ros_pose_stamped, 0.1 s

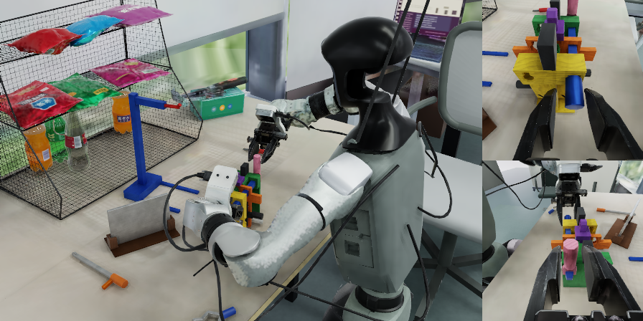R 274 -66 136, -19 94 -28, 98 20 -1, 24. L 247 69 88, 17 -85 -50, -98 -20 1, 29. Camera -261 819 710, 48 -73 -49, -84 -55 0
right_pose: {position: {x: 0.2741, y: -0.0665, z: 0.1360}, orientation: {x: -0.509, y: -0.616, z: -0.378, w: 0.468}}
right_gripper: {position: 0.0242}
left_pose: {position: {x: 0.2472, y: 0.0693, z: 0.0876}, orientation: {x: 0.674, y: -0.546, z: 0.382, w: 0.320}}
left_gripper: {position: 0.0290}

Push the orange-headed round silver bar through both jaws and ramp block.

right_pose: {position: {x: 0.2759, y: -0.0757, z: 0.1392}, orientation: {x: -0.509, y: -0.616, z: -0.378, w: 0.468}}
right_gripper: {position: 0.0239}
left_pose: {position: {x: 0.2454, y: 0.0789, z: 0.0938}, orientation: {x: 0.674, y: -0.546, z: 0.382, w: 0.320}}
left_gripper: {position: 0.0298}
